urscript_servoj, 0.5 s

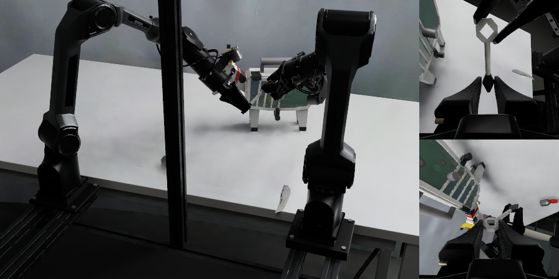R joints 10 84 -44 71 48 50, 311 -122 193, 38 72 -58, -92 25 -30, 25. L joints -32 105 -70 -56 40 68, 287 -62 141, -1 -77 -64, -93 -22 28, 21. Camera -943 -322 740, 84 24 -49, 27 -96 0
servoj([0.1743, 1.4717, -0.7699, 1.2468, 0.8304, 0.8751]) # right
rq_move(192) # right
servoj([-0.5581, 1.8336, -1.2195, -0.9691, 0.7024, 1.1912]) # left
rq_move(202) # left

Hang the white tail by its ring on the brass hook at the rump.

rq_move(255) # right
servoj([-0.5170, 1.7719, -1.1928, -0.9305, 0.7584, 1.1802]) # left
rq_move(175) # left
